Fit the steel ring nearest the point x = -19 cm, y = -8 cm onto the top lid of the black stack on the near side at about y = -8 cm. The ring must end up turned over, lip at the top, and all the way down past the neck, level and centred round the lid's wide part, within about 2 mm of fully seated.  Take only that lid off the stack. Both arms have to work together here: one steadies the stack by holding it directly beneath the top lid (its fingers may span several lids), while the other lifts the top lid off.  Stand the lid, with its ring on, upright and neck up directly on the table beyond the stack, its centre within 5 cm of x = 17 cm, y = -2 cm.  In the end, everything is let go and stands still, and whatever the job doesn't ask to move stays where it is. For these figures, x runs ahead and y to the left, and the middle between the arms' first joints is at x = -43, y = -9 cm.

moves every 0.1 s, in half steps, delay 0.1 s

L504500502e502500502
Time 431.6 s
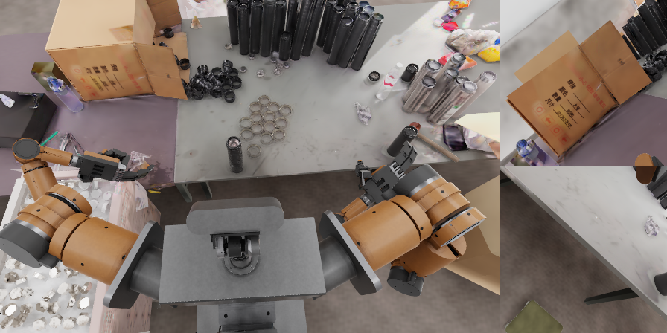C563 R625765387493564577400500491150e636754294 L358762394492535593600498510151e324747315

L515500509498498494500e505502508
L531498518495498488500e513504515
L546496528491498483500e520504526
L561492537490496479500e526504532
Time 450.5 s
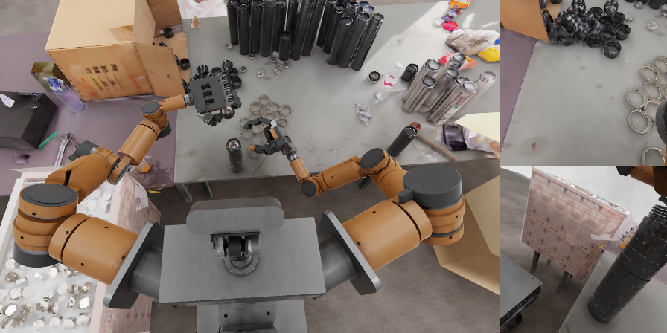C563 R498758408407527474519471406087e611733370 L470748441509596525562474575045e377727358

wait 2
L502510506500496500500e504504496
L503542518500486498500e515522481
L498588528496472498500e527542462
L486632525492462501500e532556444
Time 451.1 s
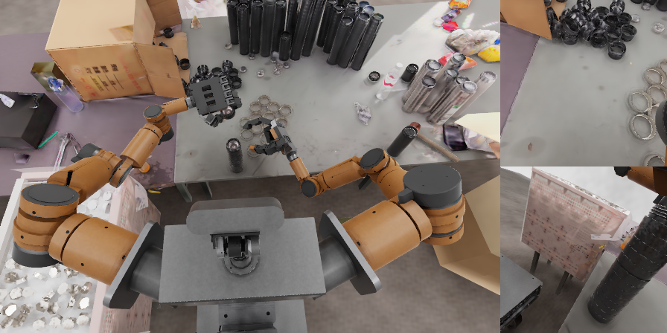C563 R498758408407527474519471406087e611733370 L470755444508596527555474579045e379731355

L469664510487458507500e537560433
L457684489481458513500e538556427
L450682466479462516500e533546430
L453652454481472517500e524536442
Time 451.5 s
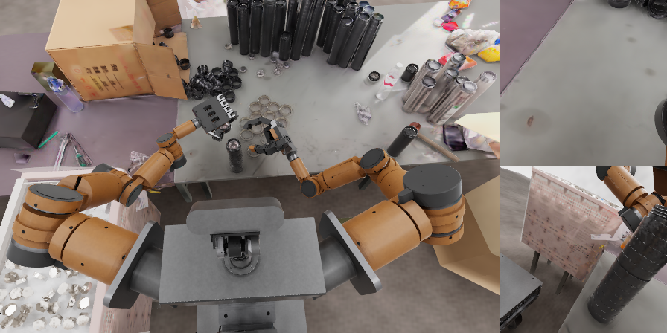C563 R498758408407527474519471406087e611733370 L462790446492598518529485595045e387742342

L471594464487484511500e515520465
L489536485496494504500e505506486
L500506496
hold
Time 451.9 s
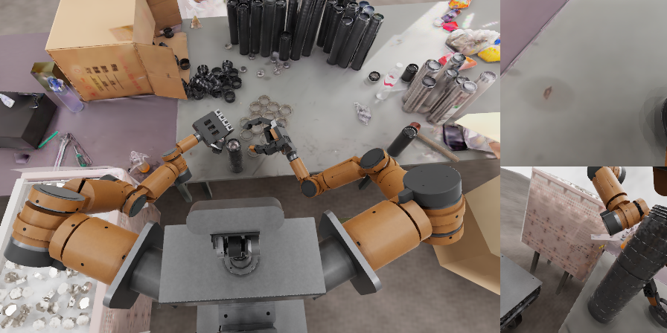C563 R498758408407527474519471406087e611733370 L457807440484598510519494598045e389746335

hold
hold
L500502500
L500504500
L500504500
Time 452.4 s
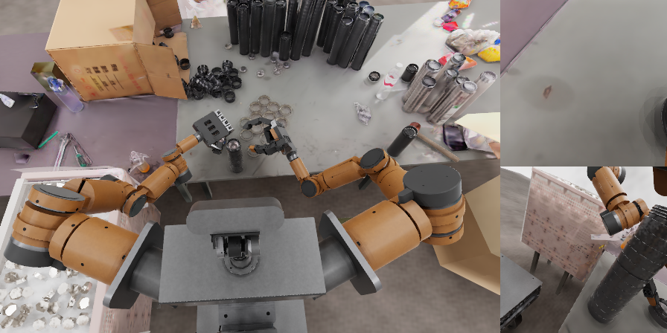C563 R498758408407527474519471406087e611733370 L457807440484598510519494598045e390746335

L500504500498500500500
L500504500
L500504502
L500504500
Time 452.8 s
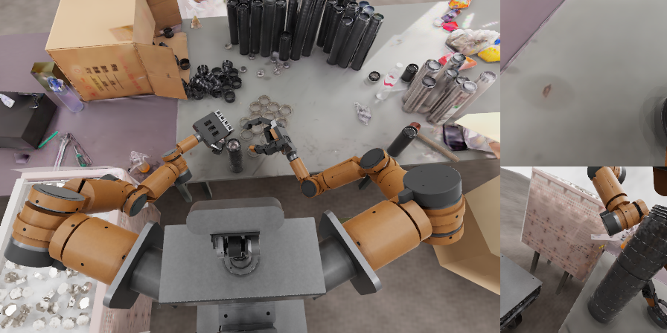C563 R498758408407527474519471406087e611733370 L457808440484598509519494598045e390746335

L500504500
hold
L500504500
L500504500
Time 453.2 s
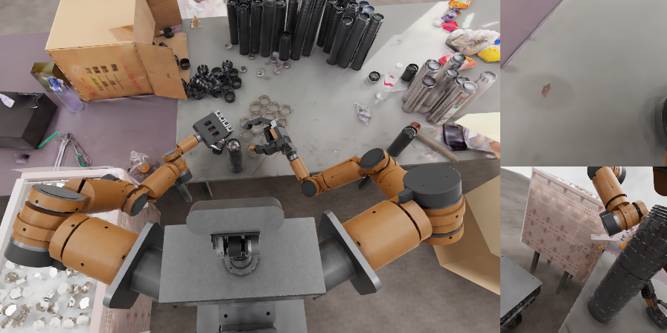C563 R498758408407527474519471406087e611733370 L457809440484598509519494598045e391745335

L500504500
L500504500
L500504500
L500504500
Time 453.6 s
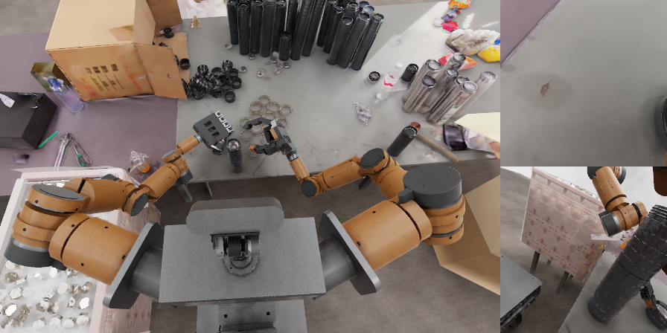C563 R498758408407527474519471406087e611733370 L457810440485598509519494598045e391745335

L500500500
L500500500
hold
hold
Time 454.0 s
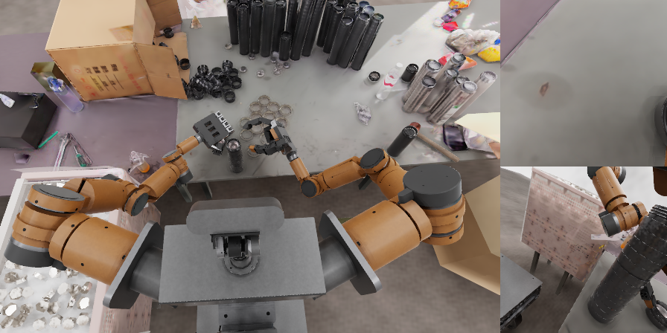C563 R498758408407527474519471406087e611733370 L457810440485598509519494598045e391745335

L500500500500500500511
L498500498500500500511
L498500498500500500513
L498502498500500500509
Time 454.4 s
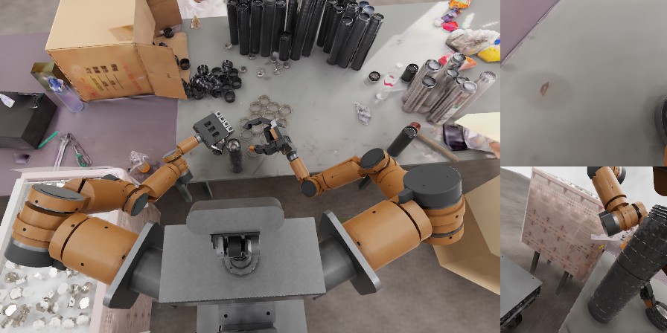C563 R498758408407527474519471406087e611733370 L457810440485598509519494598059e391745335

L498500498500500500513
L496500498500500500510
L498500498500500500507
hold
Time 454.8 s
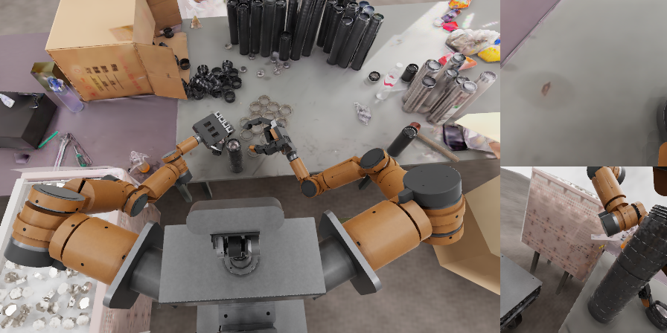C563 R498758408407527474519471406087e611733370 L456810440485598509519494598077e391746335

L498488498
L498476500
L498462502
L498452502
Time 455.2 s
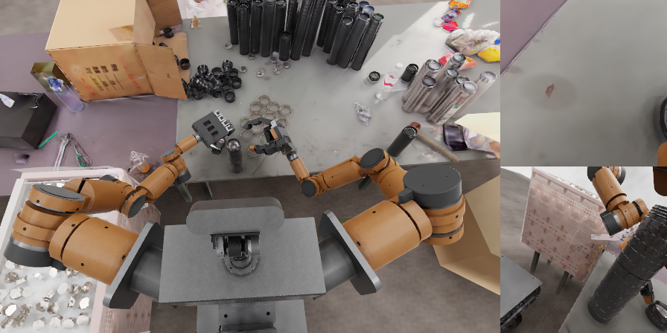C563 R498758408407527474519471406087e611733370 L456806440485599508519495598079e387746335

L496446506
L493442508
L496464506
L498492502
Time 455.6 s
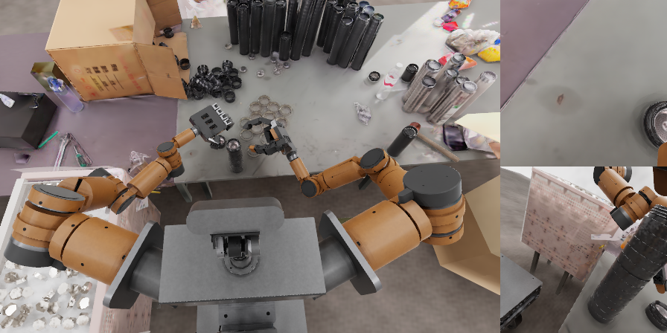C563 R498758408407527474519471406087e611733370 L456795440485599508519495598079e378746337

hold
hold
L504496498498500498500e500498502
L512490499493500491500e499494508
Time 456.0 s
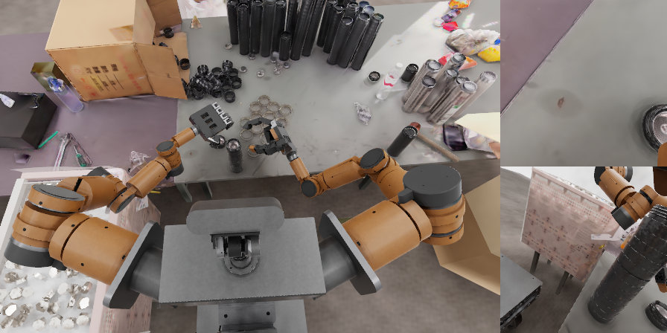C563 R498758408407527474519471406087e611733370 L456795441485599508519495598079e378746338

L522480500487498485500e501488518
L532470500483498481500e502482524
L538462501480498478500e504476530
L540454503478498474500e506472533
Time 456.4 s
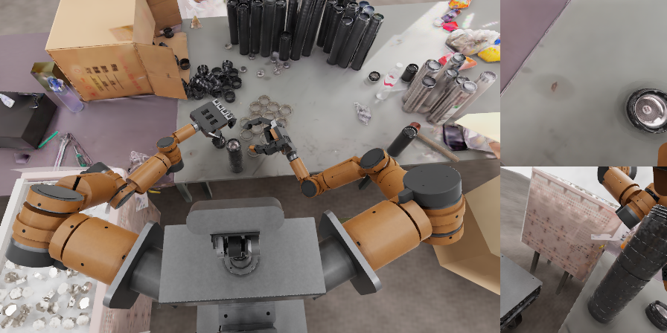C563 R498758408407527474519471406087e611733370 L461790440498600496518504598079e378743342

L538448505476498474500e506470533
L536444505476496474500e504470532
L529446508480496478500e502472528
L526452504481498481500e502476524
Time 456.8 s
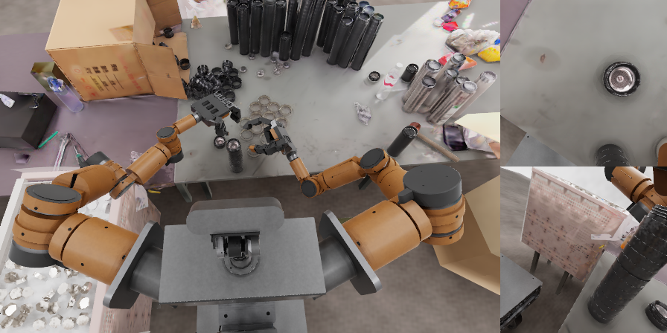C563 R498758408407527474519471406087e611733370 L470779441518596478518519597079e379737349

L518462505487498485500e501482516
L510478503493498491500e501490510
L502492500e500496504
hold
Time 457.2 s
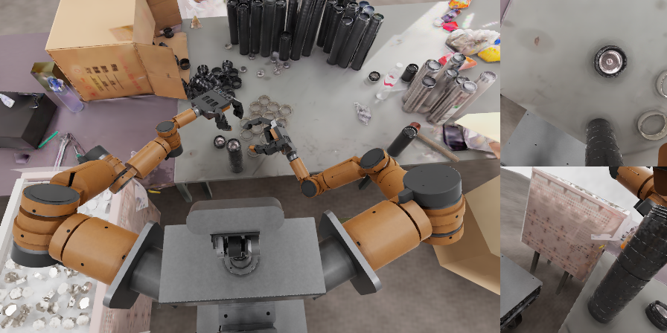C563 R498758408407527474519471406087e611733370 L473773441527591470518526595079e379733352

hold
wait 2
L504498498498500498500e502496502
L510490495492500493500e504494504
L519480491485498485500e506494504
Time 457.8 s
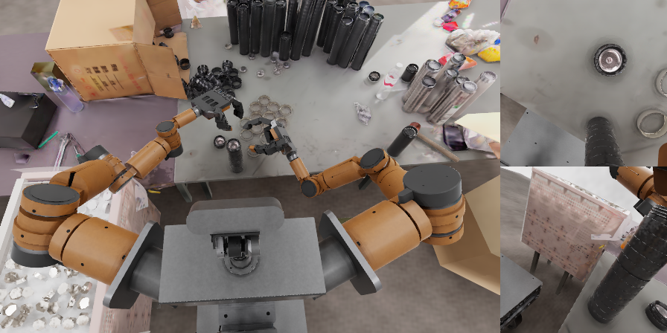C563 R498758408407527474519471406087e611733370 L473772441528591469518526595079e379733352

L527472490480496478500e508492505
L535462485474496474500e512490507
L537450485468496470500e512488507
L539442487464496465500e513486509
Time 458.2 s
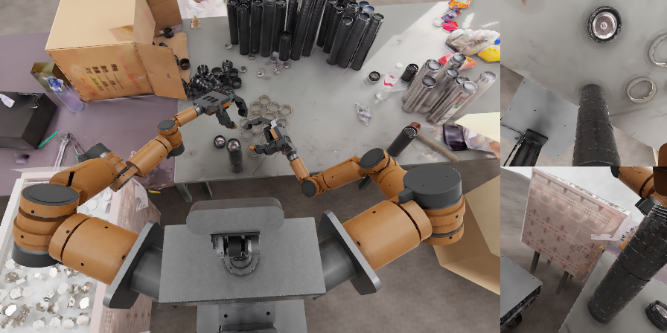C563 R498758408407527474519471406087e611733370 L480764438546576454522541589079e381731353

L537436489463496463500e515486509
L535428491461496461500e514486507
L530426496461496461500e514484507
L526424500463496461500e514484507
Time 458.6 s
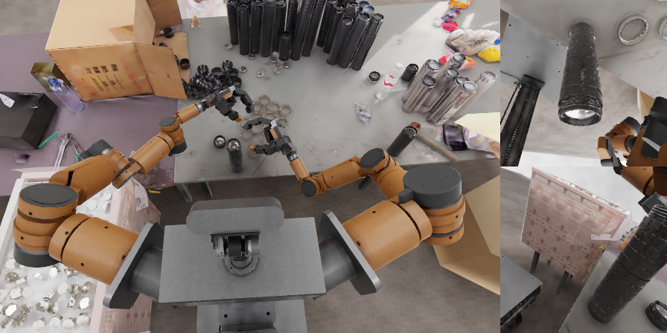C563 R498758408407527474519471406087e611733370 L487752436563548439532555577079e383729355

L522426506463496463500e514486507
L516430507464496467500e514486507
L511436511468496470500e510488505
L507446513472498474500e512488505
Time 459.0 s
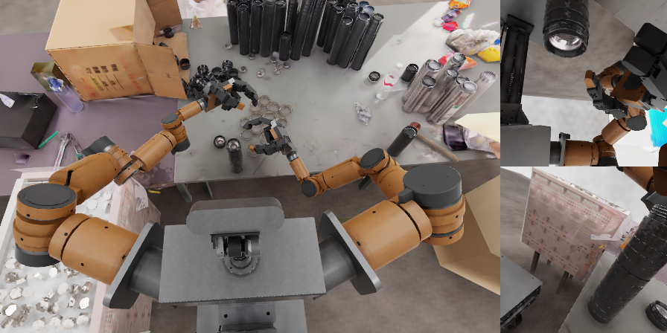C563 R498758408407527474519471406087e611733370 L492734437574504433549565558079e386725356

L503454510478498478500e510490505
L501468508485498485500e504494502
L502482504491500491500e504494502
L500494502e502496502
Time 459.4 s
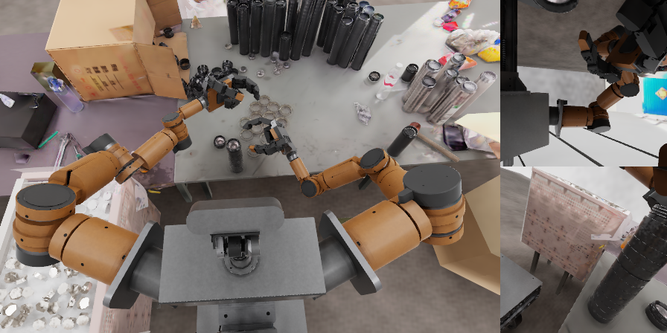C563 R498758408407527474519471406087e611733370 L492725439574483435558565549079e388724357

hold
hold
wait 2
R496506502502498494500e504500500
R488522505508494479500e516498503
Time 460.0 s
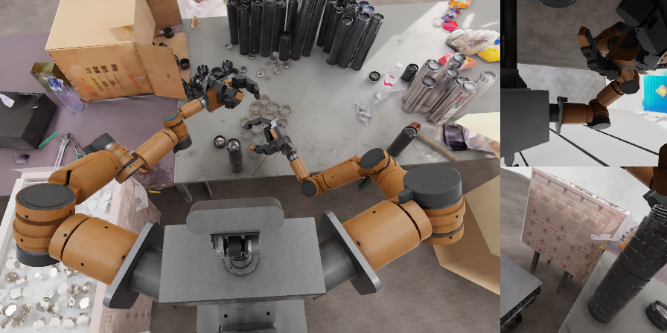C563 R497759408408528473519472406087e612733370 L492725439574482435559565548079e388723357

R485540511513488463500e528496506
R491548517517486455500e536494507
R502546522519490457500e532494504
R507530519514494473500e520496501
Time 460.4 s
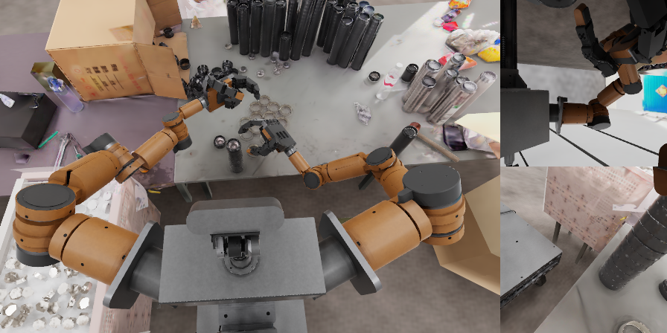C563 R495768410423556471519477405087e617732371 L492725439574482435559565548079e388723357

R503510508505496490500e508498501
hold
hold
hold
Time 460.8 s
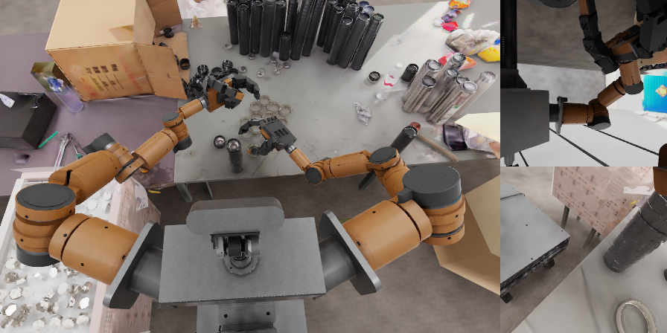C563 R495771412429564471520479404087e619732371 L492725439574482435559565548079e388723357

hold
R498506500502500496500e498500500
R492520503507496484500e496498502
R487538509514492469500e494494506
R489550515523490458500e489490507
R492558521528486450500e485488509
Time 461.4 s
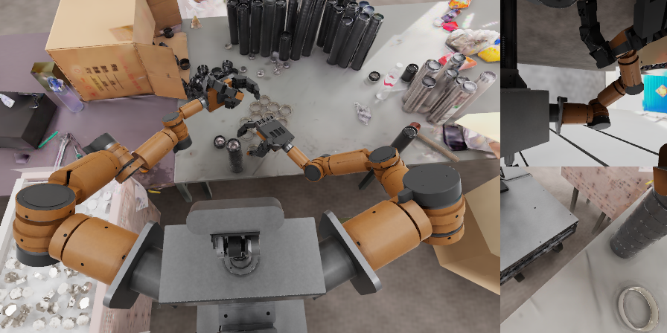C563 R494777413443578475520484403087e618731372 L492725439574482435559565548079e388723357

R502560528532484444500e485488509
R513556537535484440500e485486511
R523550542532484442500e485486511
R529540542532484448500e487488509
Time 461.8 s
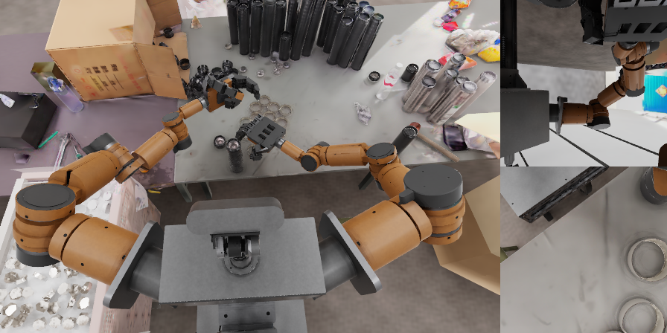C563 R496791420485599493528498404087e615728374 L492725439574482435559565548079e388723357

R531530540527484456500e489490507
R526520532519488465500e492492505
R514508521511494481500e494494504
R504502504504498494500e498498502
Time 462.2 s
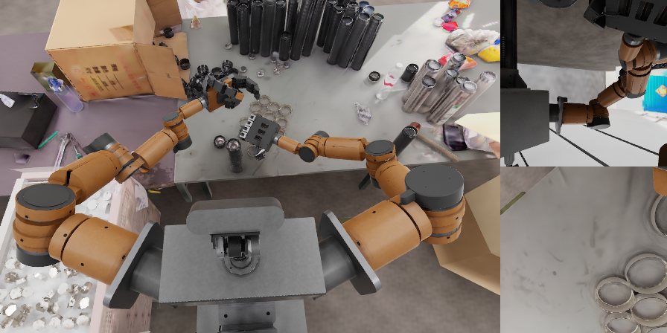C563 R502797427515598511538505408087e613726375 L492725439574482435559565548079e388723357

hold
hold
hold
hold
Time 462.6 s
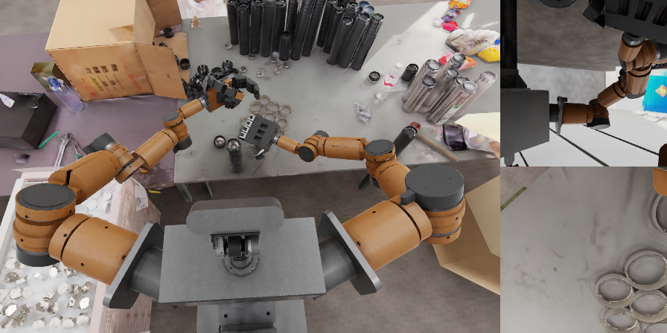C563 R502797428517598513539505408087e612726375 L492725439574482435559565548079e388723357

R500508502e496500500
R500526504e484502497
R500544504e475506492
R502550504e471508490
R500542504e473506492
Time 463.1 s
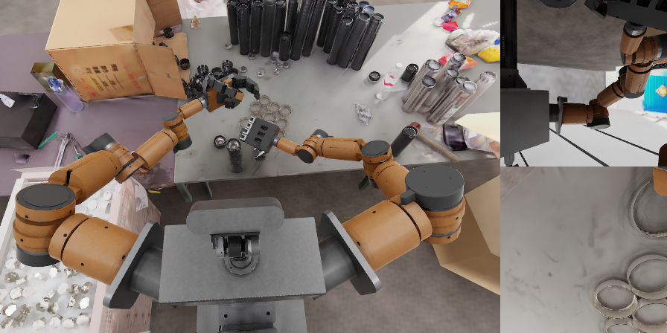C563 R502804428516598512539505408087e609727374 L492725439574482435559565548079e388723357

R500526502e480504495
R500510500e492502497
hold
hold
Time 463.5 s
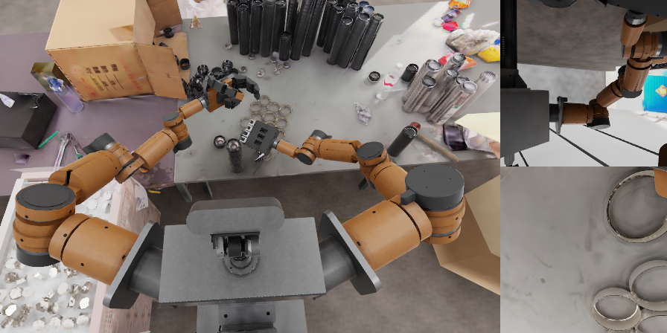C563 R502809429517598513539505408086e606727373 L492725439574482435559565548079e388723357

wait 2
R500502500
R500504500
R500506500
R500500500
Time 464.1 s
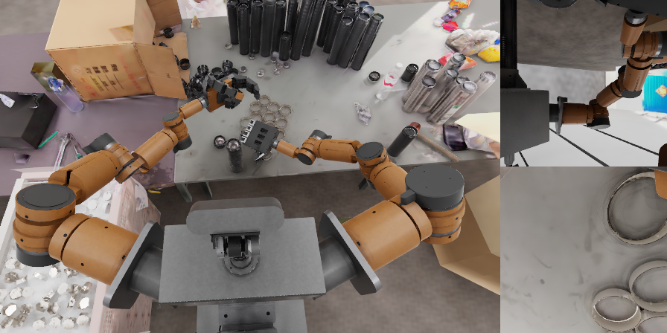C563 R502809429516598512539505408086e606727373 L492725439574482435559565548079e388723357

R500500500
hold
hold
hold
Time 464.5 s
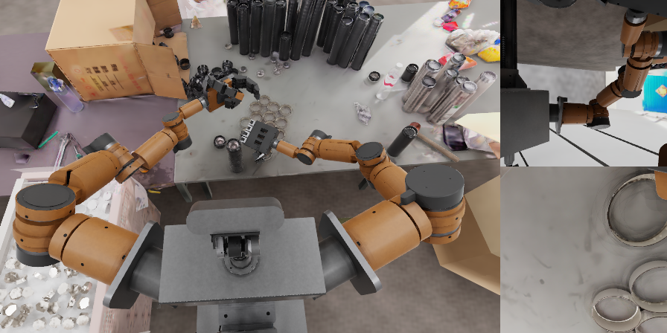C563 R502809429516598513539505408086e605727373 L492725439574482435559565548079e388723357

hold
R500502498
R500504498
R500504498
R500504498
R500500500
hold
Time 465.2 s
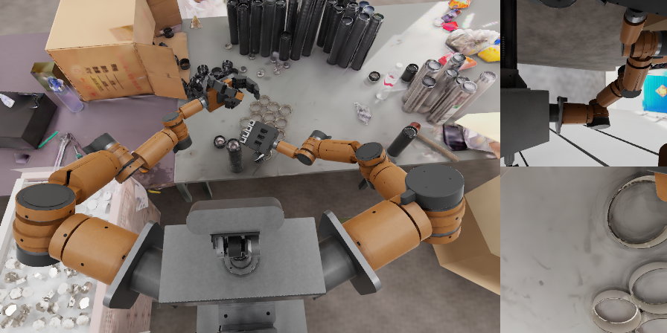C563 R502809429516598513539505408086e605728373 L492725439574482435559565548079e388723357

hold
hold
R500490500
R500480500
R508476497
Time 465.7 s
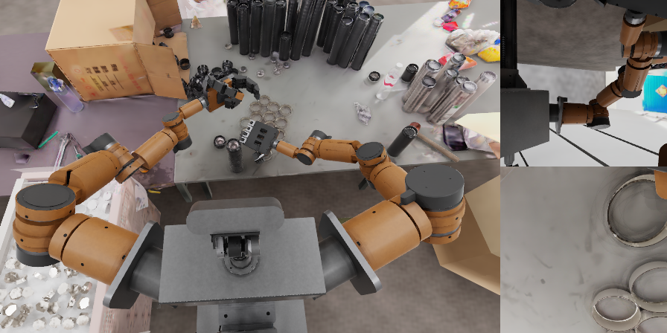C563 R502808429517598513539505408087e607727373 L492725439574482435559565548079e388723357

R519474493
R525484492
R527496492
R525500492
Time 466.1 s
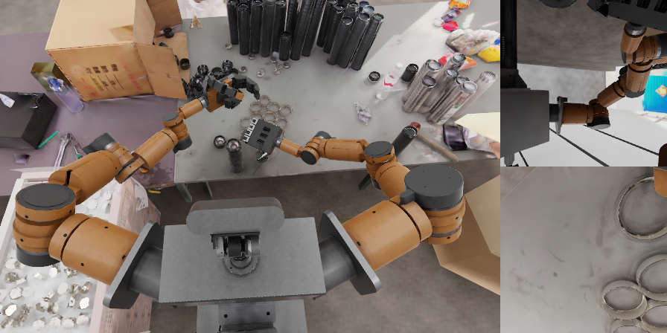C563 R506804427517598513539505408087e613727374 L492725439574482435559565548079e388723357

R523498494
R514500495
R514502497e517510491
R516502495e519510491
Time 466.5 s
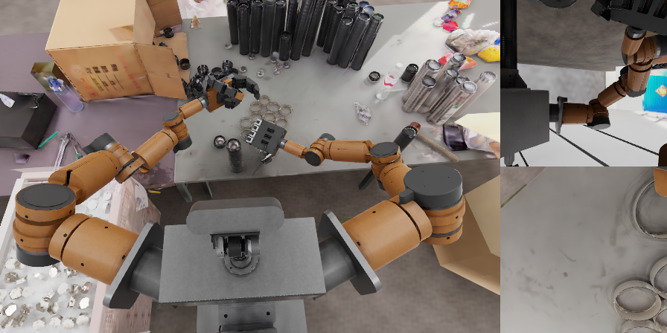C563 R510804426517598513539505408087e618728374 L492725439574482435559565548079e388723357

R516502495
R514500495
R512500497
R510502497
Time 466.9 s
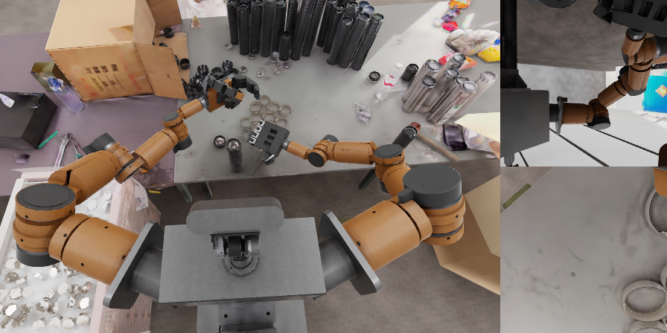C563 R513804425517598513539505408087e622729373 L492725439574482435559565548079e388723357

R510502497
R508504497
R504506498
R504506498
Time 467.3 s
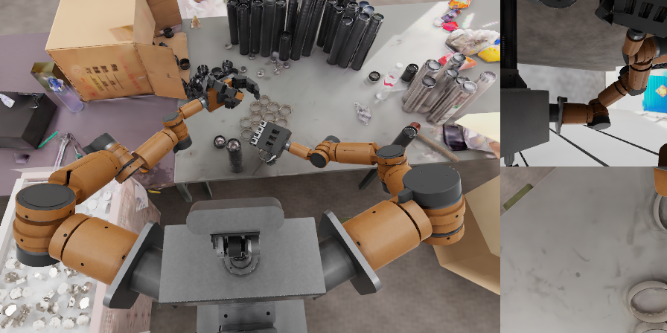C563 R515805425517598513539505408087e624729372 L492725439574482435559565548079e388723357

R504506498
R504506500
R502506500
R502506498
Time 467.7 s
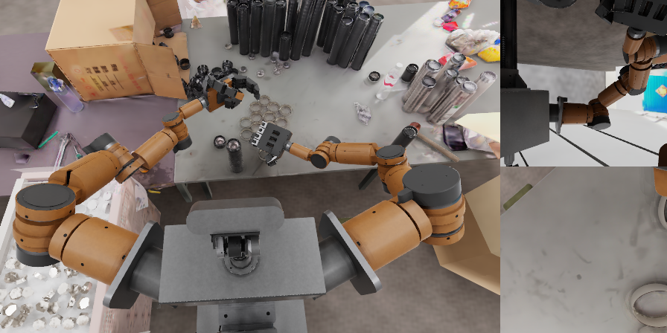C563 R516806424517598512539505408087e624730372 L492725439574482435559565548079e388723357

R502504498
R502504498
hold
R500502500
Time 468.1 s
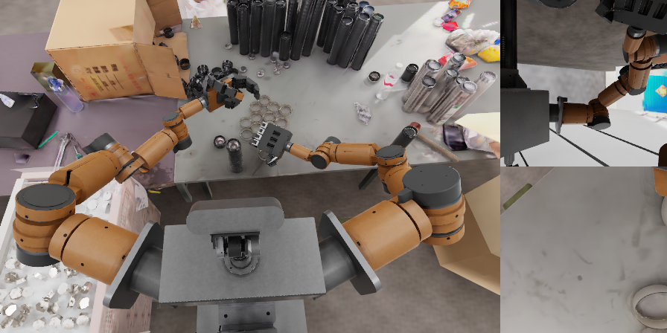C563 R516807424517598513539505408087e624730372 L492725439574482435559565548079e388723357

R500504500
R500506500
R500504500
R500504500
